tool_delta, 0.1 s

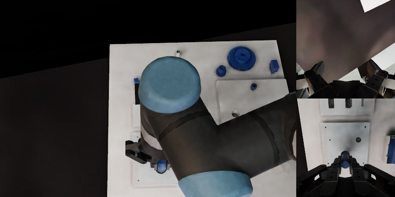R 25 730 258, 0 100 0, 100 0 3, 15. L -244 481 63, 2 100 0, 92 -2 -39, 85. Camera 789, 0 88 47, 100 0 0

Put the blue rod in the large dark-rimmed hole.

R500500504500500500485 L500500500
